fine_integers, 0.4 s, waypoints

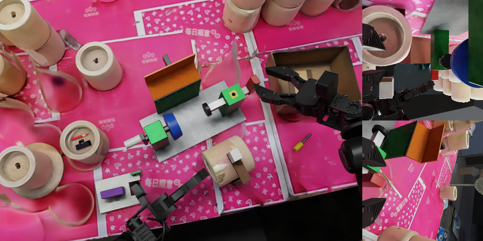R 471 -280 219, 70 54 -47, 61 -79 0, 56. L 258 -51 118, 41 -91 0, 0 0 100, 35. Camera 213 28 1021, 24 -6 -97, -25 -97 0
47083,-28023,21905,-23115,-7789,-13892,5648,25767,-5136,11764,15492,3328,3275,3485

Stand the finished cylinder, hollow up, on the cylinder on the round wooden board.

47088,-28022,21889,-23118,-7785,-13895,5506,26536,-8722,11940,15481,3344,3305,3392
